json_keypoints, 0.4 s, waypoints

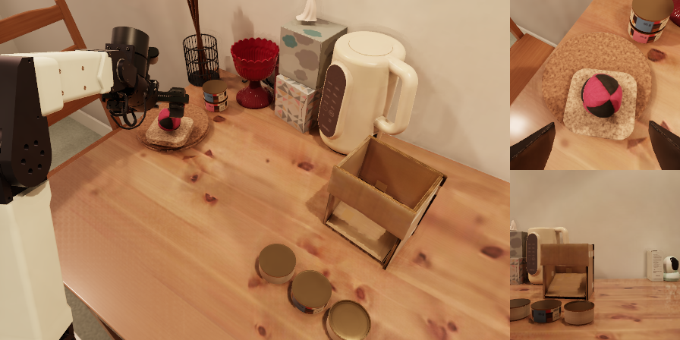R 465 250 145, 57 32 -76, 49 -87 0, 75. Camera 41 -284 622, 58 38 -72, 55 -83 0
{"arm": {"points": [396.5, 212.1, 235.9, 441.7, 291.7, 145.0, 487.8, 208.6, 144.8]}}

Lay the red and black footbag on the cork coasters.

{"done": true}
